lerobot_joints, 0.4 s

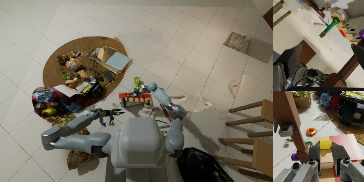R joints -16 66 -30 66 26 -3 -64, 478 103 310, -15 87 -47, 99 16 -1, 17. L joints 36 -9 46 -106 93 -7 -33, 309 154 288, 24 -85 -47, 51 52 -69, 79. Camera 27 25 1453, 41 -1 -91, 0 -100 2
{"right_j1.pos": -16.4, "right_j2.pos": 66.3, "right_j3.pos": -29.5, "right_j4.pos": 66.0, "right_j5.pos": 26.0, "right_j6.pos": -3.4, "right_j7.pos": -64.4, "right_grip.pos": 17, "left_j1.pos": 36.0, "left_j2.pos": -8.8, "left_j3.pos": 45.8, "left_j4.pos": -105.8, "left_j5.pos": 93.4, "left_j6.pos": -7.5, "left_j7.pos": -33.4, "left_grip.pos": 78}

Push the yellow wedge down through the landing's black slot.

{"right_j1.pos": -8.9, "right_j2.pos": 74.1, "right_j3.pos": -37.8, "right_j4.pos": 68.5, "right_j5.pos": 16.1, "right_j6.pos": -20.3, "right_j7.pos": -60.5, "right_grip.pos": 0, "left_j1.pos": 42.2, "left_j2.pos": -6.9, "left_j3.pos": 48.3, "left_j4.pos": -108.8, "left_j5.pos": 64.4, "left_j6.pos": -5.3, "left_j7.pos": -23.7, "left_grip.pos": 79}
